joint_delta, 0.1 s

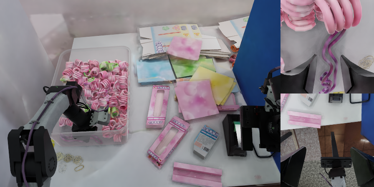R joints 13 86 110 -87 6 12, 274 -258 303, 47 0 -88, -2 -100 -1, 87. L joints 1 135 115 -74 22 88, 435 289 27, -7 -38 -92, -99 -6 10, 46. Camera 6 -7 855, 61 9 -79, 5 -100 -7

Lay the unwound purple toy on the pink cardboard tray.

L500509508497501499501
